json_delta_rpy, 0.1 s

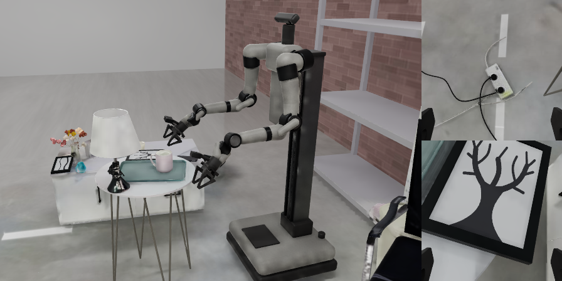R 586 -268 88, 74 -10 -67, 2 -99 17, 89. L 579 278 78, 71 12 -69, -4 -98 -21, 89. Base. Camera 1005 1720 823, -30 -89 -34, -95 32 0

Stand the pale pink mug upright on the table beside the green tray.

{"base": {"forward": 4.9, "left": -1.2, "turn_left": 0.0}}
